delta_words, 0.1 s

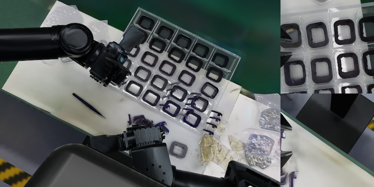R -16 826 0, -9 99 -6, -14 5 99, 38. L -72 808 208, 5 100 6, 81 0 -59, 18. Camera 859, 0 98 19, 100 0 0

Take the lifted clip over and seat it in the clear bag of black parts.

R right 1 up 17 away 9 tipnear 4 cw 4 tipleft 7 close 5 L left 4 up 14 near 7 tipaway 5 cw 6 tipright 5 open 2
